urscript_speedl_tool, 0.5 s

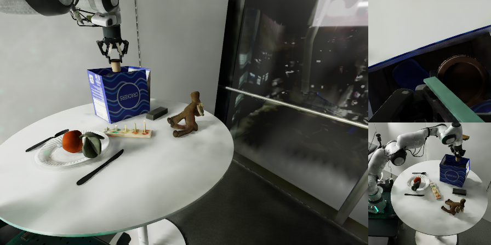R -339 107 888, -12 96 26, 83 -5 56, 51. Camera 374, 2 44 90, 100 -4 0

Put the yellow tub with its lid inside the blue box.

speedl(in_tool([-0.058, -0.008, 0.229, 0.08, -0.13, 0.02]), a=5)
rq_move(226)
